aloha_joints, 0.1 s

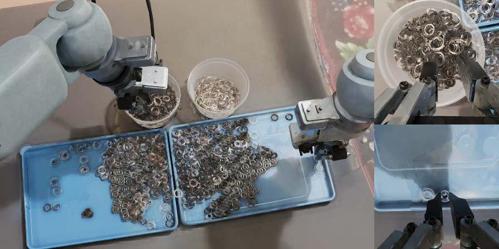R joints -8 35 -53 91 -4 -32 -62, 417 -282 15, -1 3 -100, 100 3 -1, 10. L joints 0 -65 48 -67 0 26 66, 548 35 64, 2 -27 -96, -98 17 -7, 23. Camera 100 19 1023, 38 -5 -92, -14 -99 0
[0.006, -1.132, 0.844, -1.161, 0.004, 0.453, 1.146, 0.22, -0.131, 0.605, -0.929, 1.583, -0.069, -0.560, -1.088, 0.10]

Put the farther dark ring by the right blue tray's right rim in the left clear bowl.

[-0.021, -1.066, 0.832, -1.257, -0.005, 0.487, 1.182, 0.23, -0.086, 0.587, -0.916, 1.629, -0.063, -0.574, -1.141, 0.07]
